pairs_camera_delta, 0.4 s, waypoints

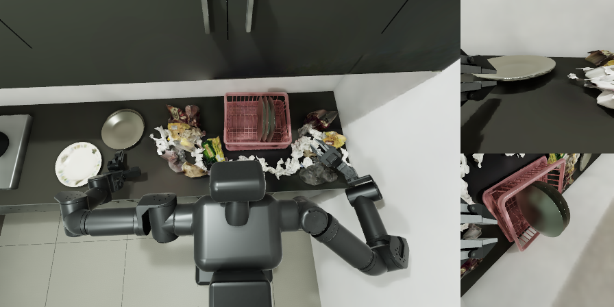R 403 -46 1091, -51 -65 57, 64 -73 -26, 22. L -592 3 1239, -12 -72 68, 7 68 73, 12. Camera 1238, 0 -30 -95

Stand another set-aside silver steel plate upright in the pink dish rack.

R: position x=+0 y=+0 z=+0 grip=-1 | L: position x=-5 y=-23 z=+20 rotation rx=-0.1 ry=-0.5 rz=+0.0 grip=+1
